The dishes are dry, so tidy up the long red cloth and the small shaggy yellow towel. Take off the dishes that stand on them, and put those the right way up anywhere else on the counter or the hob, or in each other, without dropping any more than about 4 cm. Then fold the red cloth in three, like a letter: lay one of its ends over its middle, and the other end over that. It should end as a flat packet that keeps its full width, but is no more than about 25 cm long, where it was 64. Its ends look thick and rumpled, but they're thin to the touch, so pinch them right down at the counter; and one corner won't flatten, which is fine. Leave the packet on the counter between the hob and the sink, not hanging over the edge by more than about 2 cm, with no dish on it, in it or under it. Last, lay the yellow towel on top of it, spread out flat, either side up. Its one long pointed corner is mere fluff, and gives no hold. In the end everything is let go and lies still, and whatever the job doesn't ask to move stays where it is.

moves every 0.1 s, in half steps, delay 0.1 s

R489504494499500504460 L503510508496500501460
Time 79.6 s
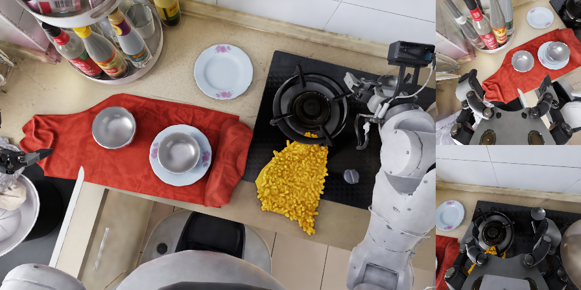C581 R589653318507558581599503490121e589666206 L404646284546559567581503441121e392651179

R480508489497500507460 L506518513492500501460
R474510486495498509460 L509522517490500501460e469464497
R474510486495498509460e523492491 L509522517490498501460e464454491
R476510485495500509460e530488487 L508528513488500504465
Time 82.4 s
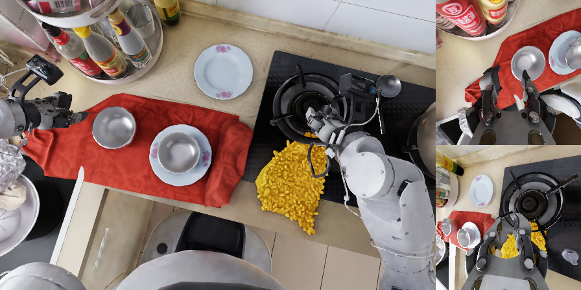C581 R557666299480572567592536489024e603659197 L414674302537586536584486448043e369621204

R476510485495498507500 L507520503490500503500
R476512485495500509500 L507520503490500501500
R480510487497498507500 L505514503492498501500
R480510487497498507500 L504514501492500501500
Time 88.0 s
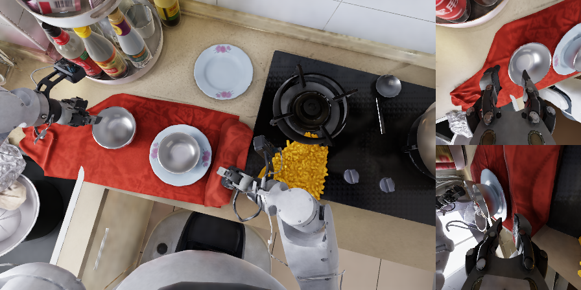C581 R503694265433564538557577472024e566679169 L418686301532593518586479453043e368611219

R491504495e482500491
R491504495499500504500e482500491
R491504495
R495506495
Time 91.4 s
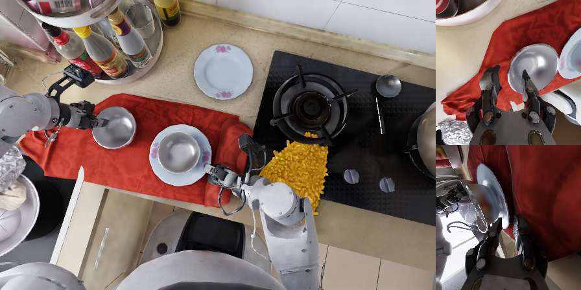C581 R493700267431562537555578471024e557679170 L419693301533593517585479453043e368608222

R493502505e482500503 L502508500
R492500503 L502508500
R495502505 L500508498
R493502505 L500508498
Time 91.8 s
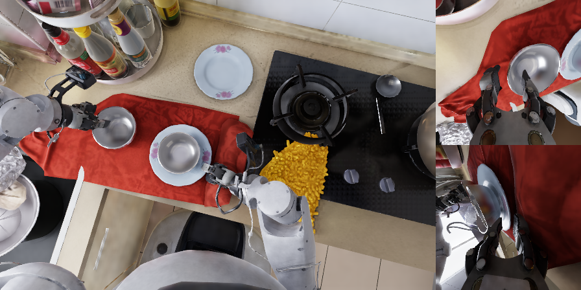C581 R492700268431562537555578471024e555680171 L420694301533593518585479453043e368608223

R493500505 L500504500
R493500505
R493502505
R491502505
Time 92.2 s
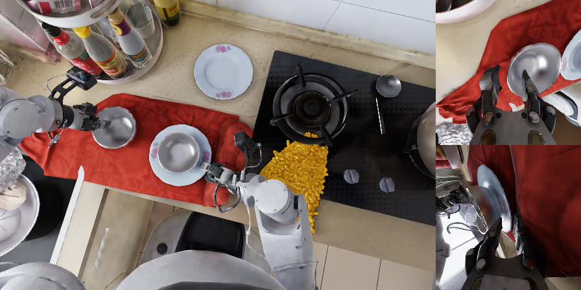C581 R491701269431562537555578471024e554680171 L420695300533593517585479453043e368607223

R491500505
R493500505
R492502503e482500503
R492502503e482498501
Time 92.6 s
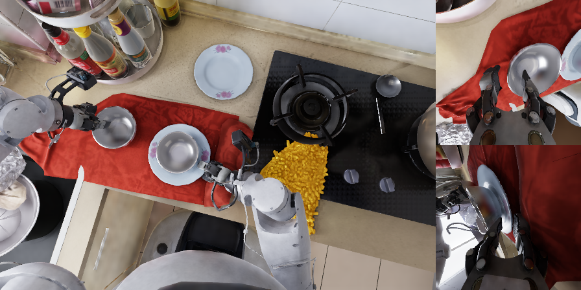C581 R489701270431562537555578471024e553680172 L420695301532593517586479453043e368607223

R494500501498500502477 L500500500500500500460
R500502500498500502477 L500500500500500500460
R502500502500500500488 L500500500500500500471
R502502502500500498490 L500500500500500500490
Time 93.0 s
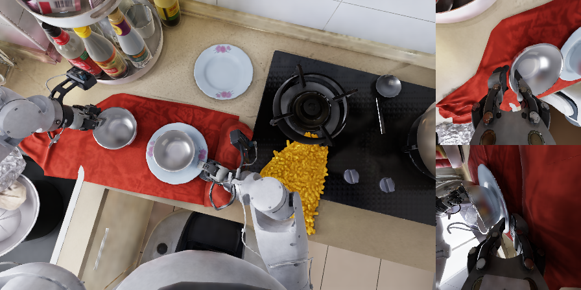C581 R488701270430561537554579471011e551680172 L420695301532593518586479453007e368607223

R502502502500500498490
R502502502500500500490
hold
hold
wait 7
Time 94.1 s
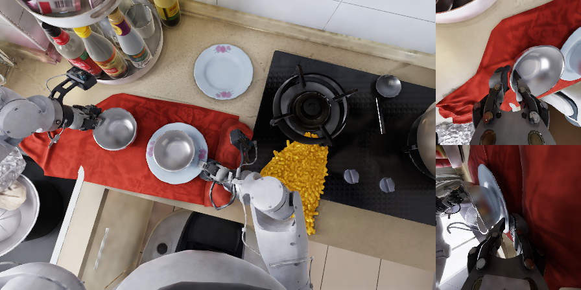C581 R488701270430561537554579471011e550679172 L420695301532593518586479453005e368608223

R500490500508500513490 L500486500
R500480500514500528490 L502474500
R499478496515502534492 L507466503
R498476498515502534494 L509464503
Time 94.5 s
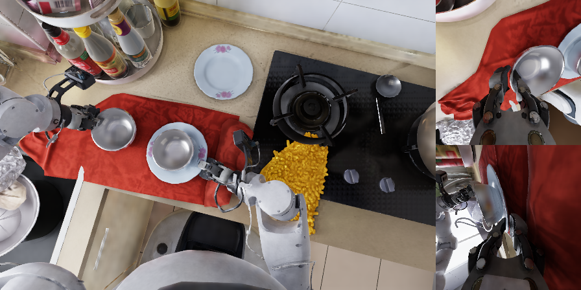C581 R488698271423549541544587478006e549679169 L420692300532593517586479453005e368608222

R501474496515502534500 L517468504
R505470495516502536500 L527472502
R513474492512500525500 L528478500
R519480491506500513500 L524484500
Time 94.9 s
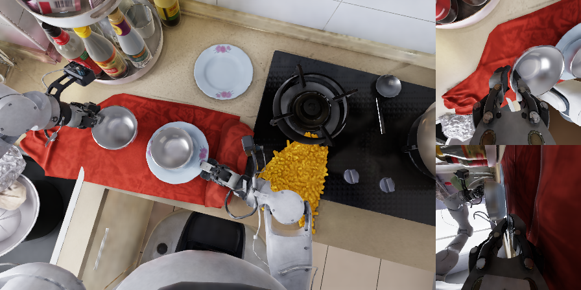C581 R489694270415526545523597488003e547678163 L423687300532593517586479453005e368609221

R521480491505500509498 L520488501
R523478491505500509498 L520490501
R519480491505500507498 L518490501
R519484491505500503498 L516492502
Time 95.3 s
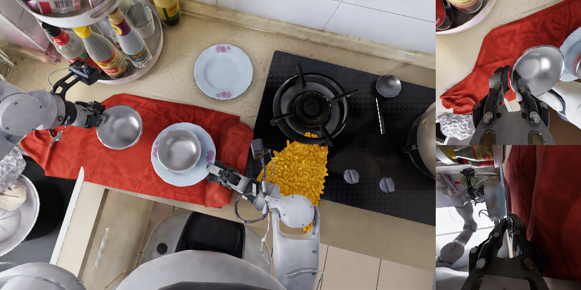C581 R494692268414519546517598490003e548677160 L427685300532593517586479453005e368608223

R521484489 L516494502
R523484489 L518494501
R523484489503498504498 L518494501
R525484488 L518494501
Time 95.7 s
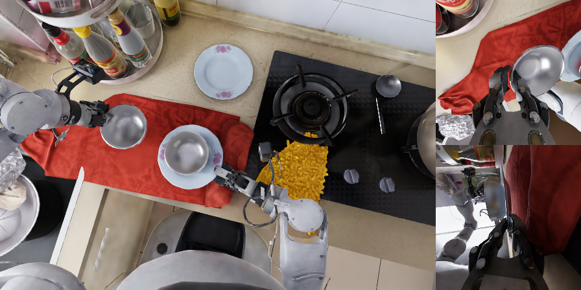C581 R499691266413519546516598490003e550677158 L430684300532593517586479453005e369606225

R525484490 L516494502
R525484488 L517494504
R521484489e528498488 L517494504
R521486489e533498489 L521494503
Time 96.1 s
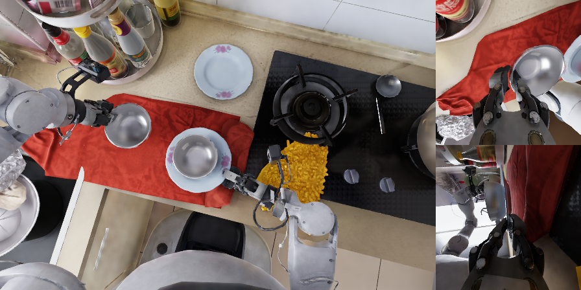C581 R505690264413518546515598491003e553676157 L433684300532593517586479453005e369604227

R520488487504498501498 L523496505
R523486489 L525496504
R525486488 L525498504
R525484488 L525498504
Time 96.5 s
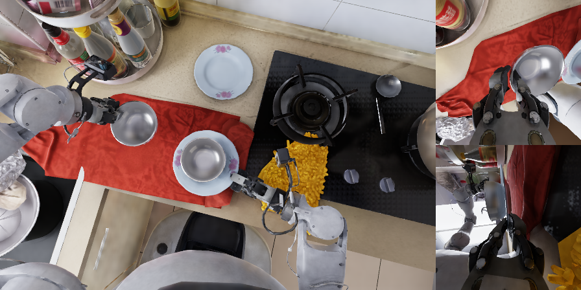C581 R510689262413518546515598491003e558676155 L437683302532593518586479453005e370601231

R523486489503500504498e532494487 L525498504
R523486489e536492486 L525498504
R522490485 L523498503
R522488487 L525498504
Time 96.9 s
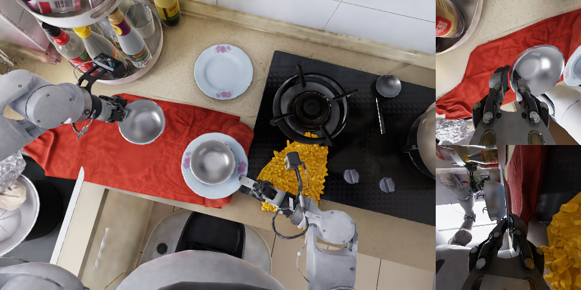C581 R515689260413517547514599491003e563675152 L442682303532593518586479453005e373597236

R522486487 L529498506
R522488487e528490488 L529498508
R522488487e532488485 L527498508
R522490487502500502498 L526498508
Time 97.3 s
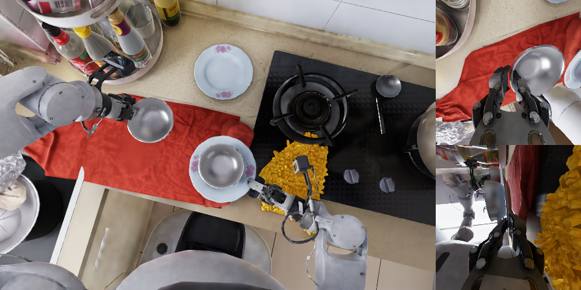C581 R521688258413516547514599491003e566673150 L448682304532593517586479453005e375593241

R522488487 L527498508
R522488487 L527498508
R523488489e528488488 L527496508
R521490489e532484485 L526498508
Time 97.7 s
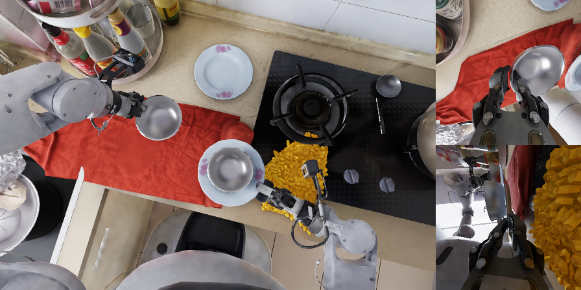C581 R526687255413516548513599491003e570671148 L453682305532593517586479453005e379590246

R522494485502500502498 L526498510
R522494485 L524498513
R522494487502502502498 L526498512
R522492487e524484484 L526498512
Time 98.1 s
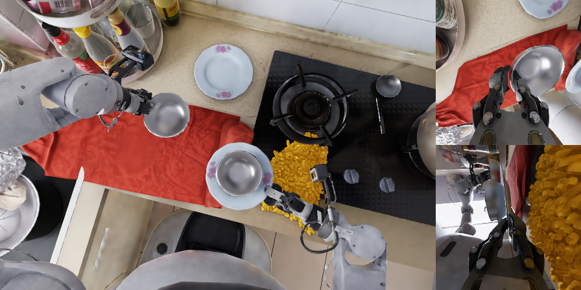C581 R532687253414515549513599492003e574669145 L458682307532593517586479453005e383588251

R522492487e530480485 L526498510502498500496
R522494485 L526498512
R522494487500502500498 L526498510
R522492487 L522498515
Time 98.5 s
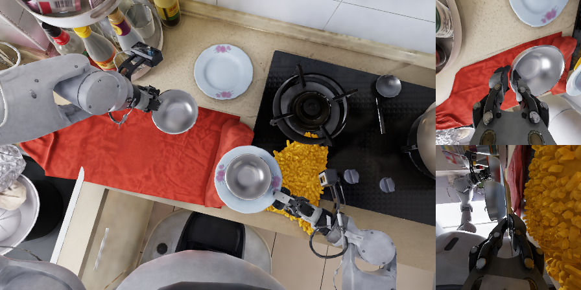C581 R537687251415516550513599492003e579666143 L463681309532593518586479454005e387587255

R522492487 L521500519500496500496
R522492487e527480488 L521500521500494500496
R522492487502502502498e528478486 L521500519500494500496
R522496485 L521500519
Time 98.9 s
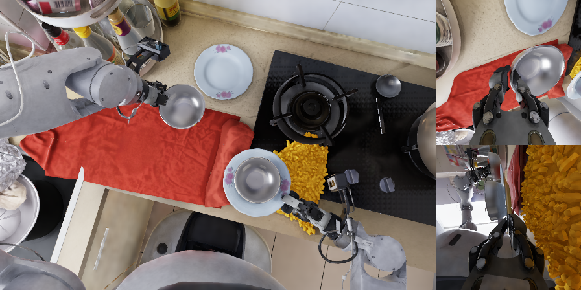C581 R543687248415516551513599492003e581664141 L467682313531593519587479456005e391586259

R520494487 L521500519500496500496
R523494489 L521500519502494500496
R523492489502502502498e521480489 L521500519502494500496
R522494487e524476486 L521502519
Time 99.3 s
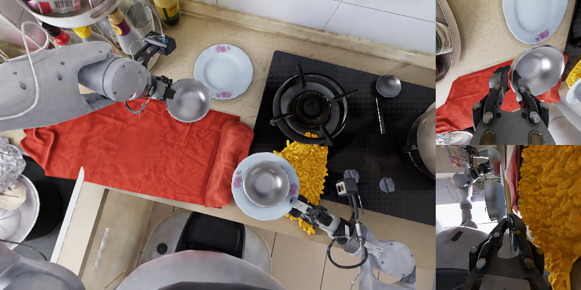C581 R548687246416516552513599492003e584661139 L471682316530593520589480459005e395586262

R520496485 L520502523500496500496
R522494485 L520500523500494500496
R522492487502502502498 L520500523500494498496
R523494489 L521500521500494498496
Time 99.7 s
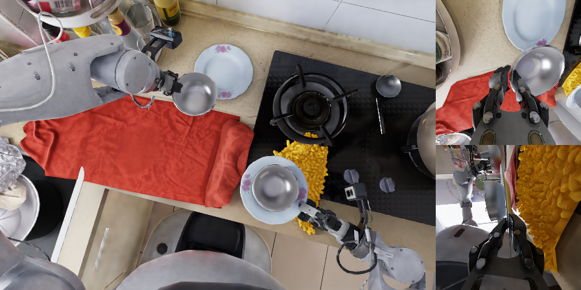C581 R554687243417516553513599491003e588657137 L475682321530593521590480463005e400587266

R520494487e525476492 L519502521
R522494487e531470491 L521500521502496500496
R522498485500500500498 L519500521502494500496
R522496487 L519502521500494500496
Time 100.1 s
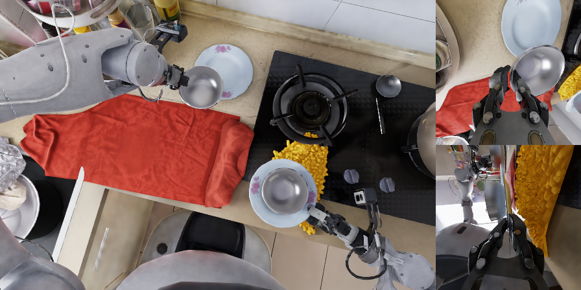C581 R559687241417516554513599491003e591653135 L479683325529593523592480466005e404588269

R521494489 L520502523
R523494489502502502498e521476495 L519502521500496500496
R523492489e525472492 L519500519500494500496
R522496485 L519502519500494500496
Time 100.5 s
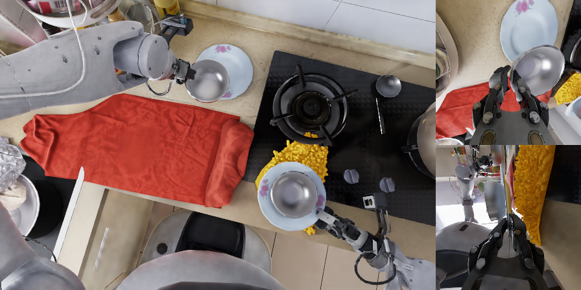C581 R565687239418515556513599492003e593650134 L482683329528593523593480469005e408589271

R522496487500500502498 L520500523500494498496
R523496489 L518502524
R521494489e519474495 L517502522500494500496
R521494489502502502498e524470496 L517504516
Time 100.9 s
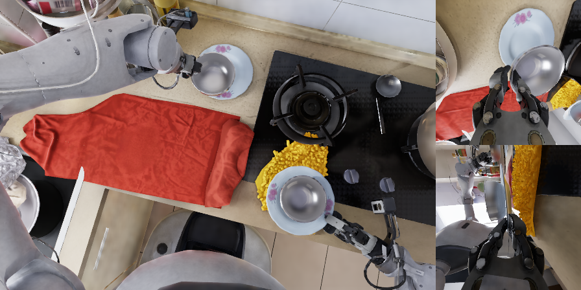C581 R570687236419515556513599491003e595648133 L486684334527593524594480473005e413590274

R522498485 L517506516
R522498487 L513506516
R523496489500502502498 L514506514e527496508
R523494489e520474497 L515506516500498500496e529494508
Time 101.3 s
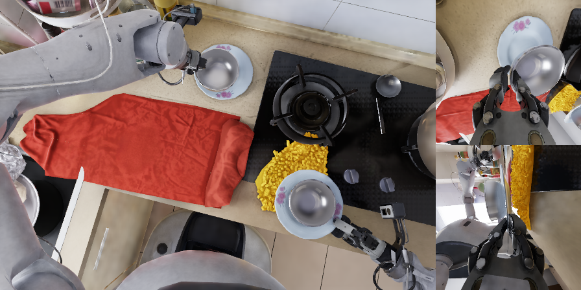C581 R575688234419516557513599491003e599643133 L489685336527593524594480474005e417591275

R523494489e524468500 L511506519
R522498487500500500498 L511506521
R515498490 L510506513
R515496492 L507508507
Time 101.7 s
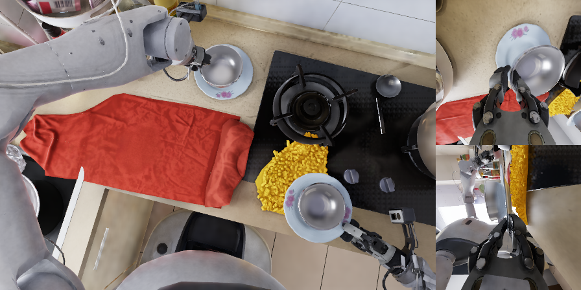C581 R581688231420516558513599490003e602639133 L491687340526593525595480475005e422591277

R519496489502502502498e518474501 L507510507498500500496
R523498489e523468503 L505512507498502502496e525496504
R522502485498502500498 L505512507e525494504
R522500487 L501510510
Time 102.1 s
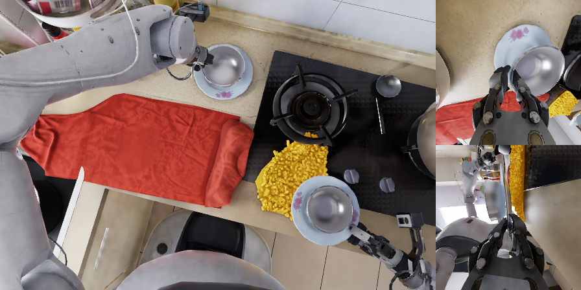C581 R586688229421516560512599491003e604636133 L492690341526594524595480474005e426592278

R523498489 L504508512500502502496
R515496494502502502498e519476505 L503508506
R516496496e521472507 L500508502
R516502485498500502498 L498510502498502502496
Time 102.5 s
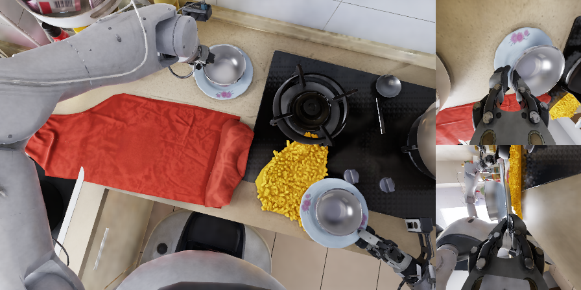C581 R591688228422515561512599491003e606634134 L493691342525594524595482474005e429593278

R520502485498502502498 L500510502
R521500489 L500510502500504502496e516494502
R523498491502502500498e515478508 L500510500e518492501
R523498491502504500498e520474509 L499508504
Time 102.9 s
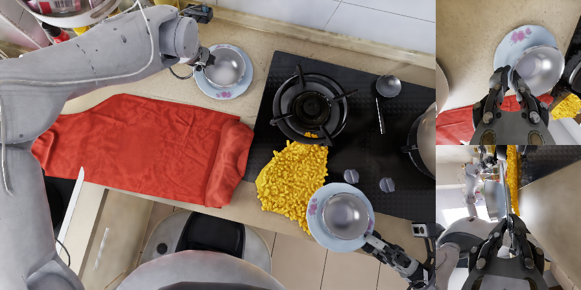C581 R595689225423516562512599490003e608632135 L493694342524594522594482472005e431593279

R520502487 L499502506500502502532
R520502487 L501498504498504500532
R523500489500502502498 L500500500498504502524
R523500491 L498502500500502502507
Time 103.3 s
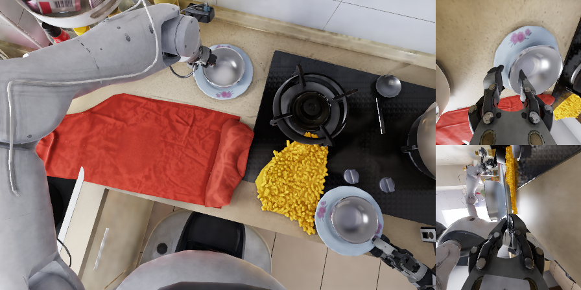C581 R601690222424517563512599489003e610629136 L493694343524595522594483470032e433593279

R523500489502504500498e509490507
R521500491e509490509 L498500498498502502500e514490500
R520502487 Le518488499
R523502489500502502498 L499498504501504504500
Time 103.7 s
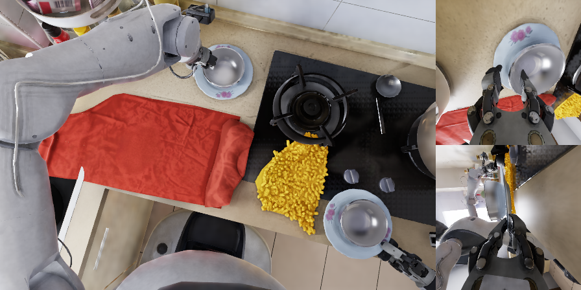C581 R606690220426517565513599489003e611628137 L493695342523595520594484469036e434593279

R523502491 L498498502
R523502491502504502498 L500500500498504502500
R523500491
R521500491
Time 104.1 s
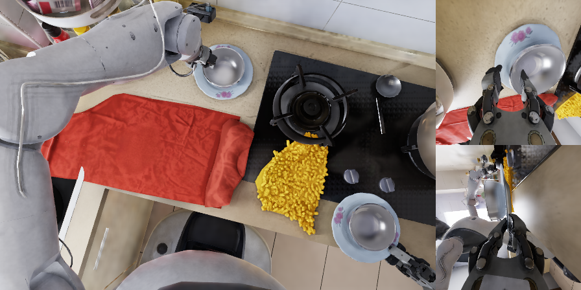C581 R612691217428516567512599490003e613628139 L493694343522595520593485467036e435592279

R514510486494498499498e526468526 L497490496498504502500
R509518482490498498498e505494507 L497478494498506502500
R514512488495502497498e500502500 L498468500
R517508491497502496498 L496468501498504502500
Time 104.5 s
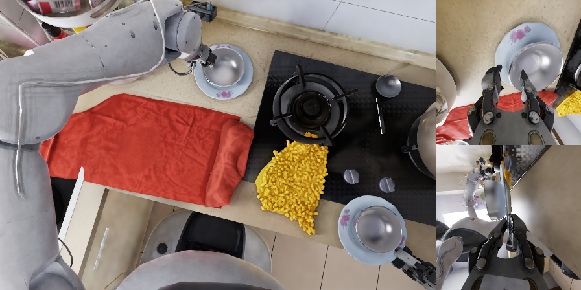C581 R616693215429519567514598487003e617622144 L492692343522596519593486465036e436590278

R513506494 L494474501e507478495
R503510495493500497498 L495476495500502502508
R497514494489498494498e489502481 L492478485500504502508
R497510496491500491498e481508470 L493476481498504502505
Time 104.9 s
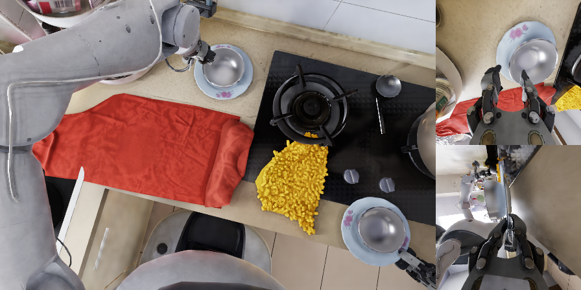C581 R619695214430526566518597482003e619620146 L491687341521596518592487463040e435586277

R503504506497504490498 L489476483
R499506504493502493498 L491476483498502502500
R496506499493500495498 L492484487
R495506497493500495498e487508482 L492486485
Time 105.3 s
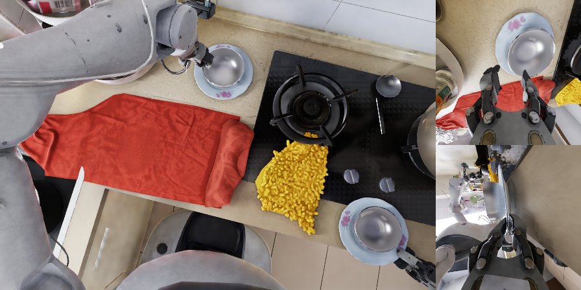C581 R619697214432534565525594477004e617620142 L490683338520597516591488461043e432581276

R495506497493500495497e485510478 L489488479500502502500
R496504501495502495497 L489486477
R496506501493500495497 L490484475498502500500
R496506499493500495496 L490484475498502500500
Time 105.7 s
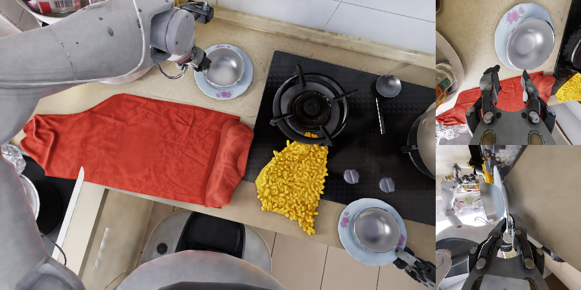C581 R619698214434540564530591472005e615620139 L489680333519597516591488460043e430578274

R496508499493500495496e487506484 L488486475
R495508497493500495495e485508482 L488488475500502502500
R496504499495500495495 L491488481
R496502499496500499519 L489490481498502502500
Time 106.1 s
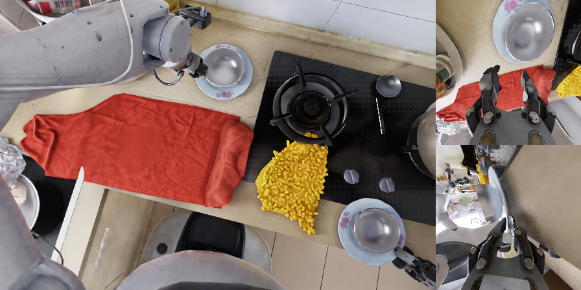C581 R620700214436547561534589468007e613620137 L487678328519597515590489459043e426574272

R494502499498500500518 L483492480
R494500499500500500514 L480492477
R494500499 L480492477500502502500
R496500499 L482492476
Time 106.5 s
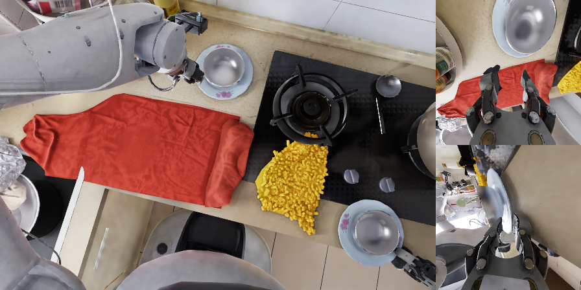C581 R620700214437548561535588467024e613620136 L484676324518597515590489458043e423572270

L480492477498502502500
Re493508493 L480492477
Re493508493 L485494484e478496491
L483496484e478498491
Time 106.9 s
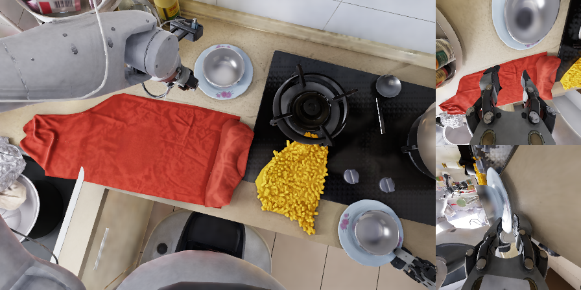C581 R619700214437548561535588467024e612621136 L481675319517597514589491456043e419569268

L481498481498502500500
R498500500498500498500 L475498480
L473498482498502500500
L475498482
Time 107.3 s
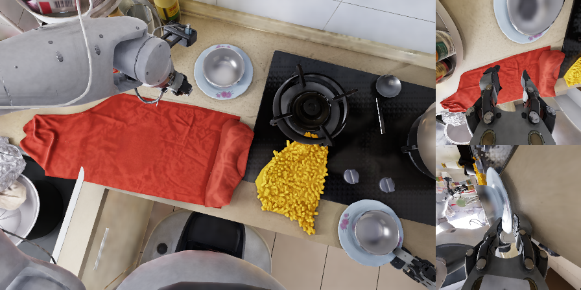C581 R619700214437549561535587466024e612621135 L477674316517598514589491455043e415569266

L475498482498502502500
L475498482
L477498481
R506498497 L477500481
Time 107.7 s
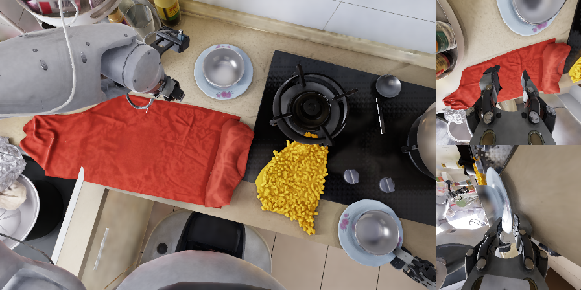C581 R619700214437549561535587466024e612621135 L473674312517598513588491454043e411568263

R509496493 L475500483498502502500
R511494490 L473500482
R511494490 L473498480
R510496488498500498500 L473500480496500501500
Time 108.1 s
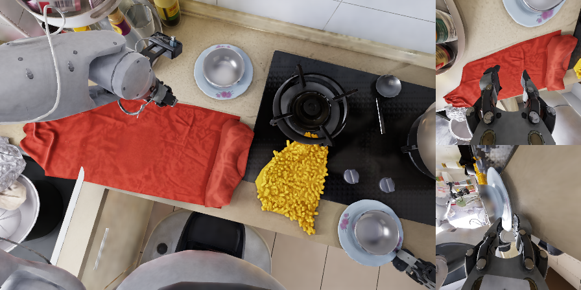C581 R620699212437549560535587466024e612621135 L468674309516598513588492452043e407567261

R512496488 L475500482496502503500
R512496488 L475500480
R511498490 L477498481e473502484
R509494493 L475500482e473504482
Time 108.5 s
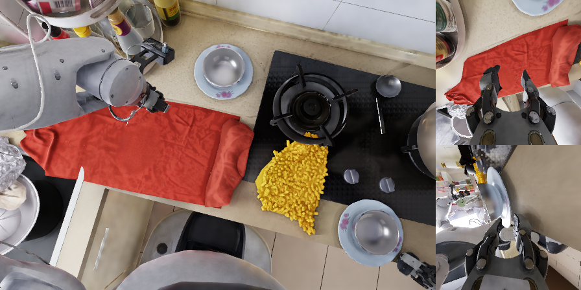C581 R623698210437550560536587465024e611620135 L463674305515598512587493451043e403566258

R507490493499500496500 L475500482498502500500
R507488493 L473500480
R505488493497500496500 L475498480
R505490491 L474498478498500502500
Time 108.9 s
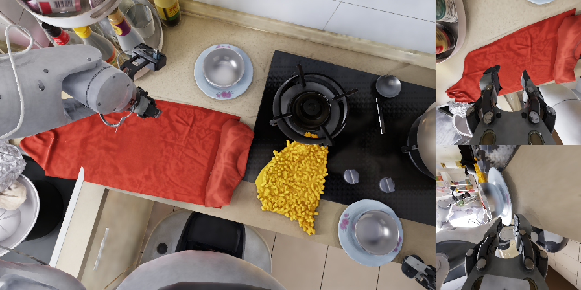C581 R624696209438551560538586465024e611620134 L459673302515598512586493450043e398567254

R505488493497498496500 L475500480
R505488493 L473500480496502501500
R505488493498498498500 L475500480
R501488496497498496500e488504490 L473500484
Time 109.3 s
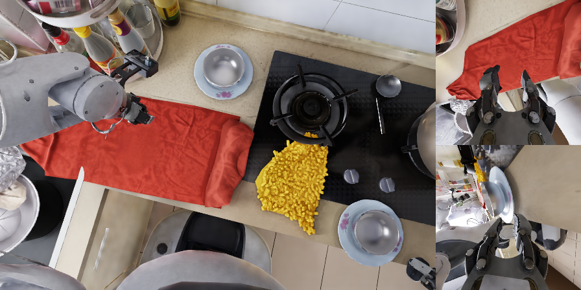C581 R625694208439553558540585464024e610619132 L454673298514598511586493449043e394567250

R498484500497496492500e486504486 L471500484498500502500
R497478505497496492500 L471502484
R497478505497496492500 L471502484496502501500
R496480501497496492500 L471500484
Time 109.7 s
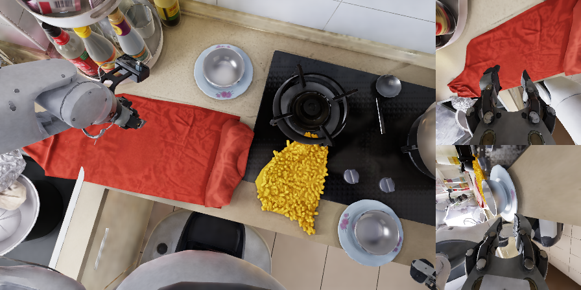C581 R625690208440558555544582463024e608619130 L449673295513599510585494448043e390567246

R496480501497498492500 L470500486498500502500
R496480501497498492500e486506488 L471500484
R496484501497496494500e489510492 L478502485498502500500e479512481
R493482509499496494522 L476502489e479514481
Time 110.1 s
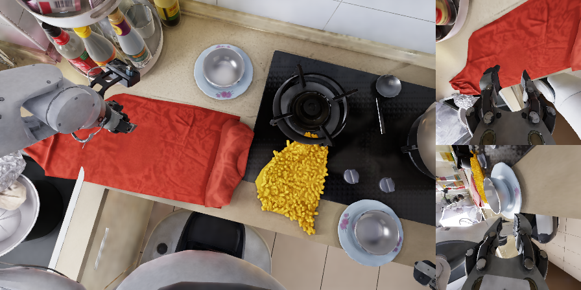C581 R624687208442562552549578462024e606618128 L443673293512599510585495447043e386568242

R490482514497498492522 L472502490496500501500
R486482514497496492513 L468502491
R484484513497496492500 L469502493498502500500
R486484512497496492500e491510493 L469502493
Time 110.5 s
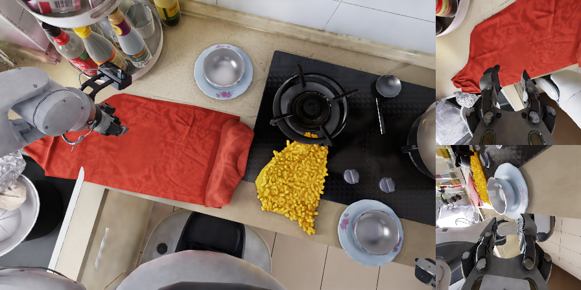C581 R622683211443566549554575462045e605618127 L438674292512599509584495445043e383570239

R485484510497496492500e491514493 L469502493496500503500
R486480516499496492500 L469502493
R486482514497496494500 L471502494e487506482
R484486515497498494500 L469502495498500500500e487506480
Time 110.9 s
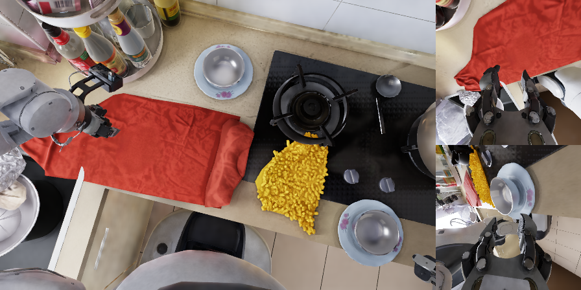C581 R619680213446570546558571461045e603619126 L433674291511599508583496444043e381571235

R482488515497496492500 L469502495
R480488515497496492500e496512499 L467502495498500500500
R480488515497496492500e498514500 L467502495
R479486519499496492500 L467502495498500502500
